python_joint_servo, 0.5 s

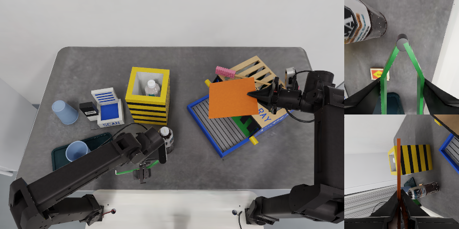R joints -15 89 92 -70 -67 22, 349 -238 320, 39 84 -38, -17 -34 -93, 4. L joints -50 81 64 -66 -6 33, 177 118 124, 10 -1 -100, -99 -13 -9, 60. Camera 2 8 893, 43 1 -90, 2 -100 0
right.servo_j([-0.264, 1.549, 1.598, -1.230, -1.164, 0.381])
right.gripper.move(0.004)
left.servo_j([-0.879, 1.421, 1.112, -1.156, -0.100, 0.583])
left.gripper.move(0.060)

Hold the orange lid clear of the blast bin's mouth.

right.gripper.move(0.000)
left.servo_j([-0.955, 1.607, 1.015, -1.036, -0.113, 0.619])
left.gripper.move(0.057)
